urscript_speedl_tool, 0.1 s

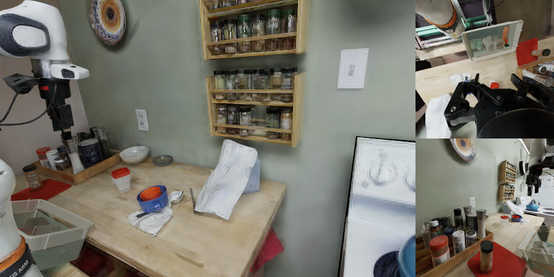R -450 196 668, -15 99 2, -70 -12 70, 88. Camera 500, -3 34 94, 100 8 0

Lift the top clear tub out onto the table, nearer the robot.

speedl(in_tool([-0.124, 0.047, 0.089, 0.08, -0.06, 0.09]), a=5)
rq_move(1)
